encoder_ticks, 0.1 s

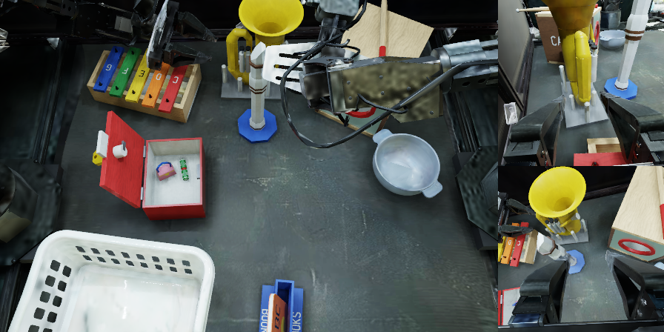R joints 1 6 5 -48 81 109, 144 -74 239, 73 4 -68, -8 -99 -14, 45. L joints 65 32 20 -95 74 142, 309 90 100, -21 -96 -15, -98 22 0, 45. Camera -296 21 770, 45 -1 -89, -2 -100 -1
2056,2112,2108,1506,2968,3293,45,2788,2416,2280,968,2888,3662,45

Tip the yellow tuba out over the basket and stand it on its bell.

2027,2029,2148,1562,2949,3259,45,2788,2416,2280,968,2888,3662,46
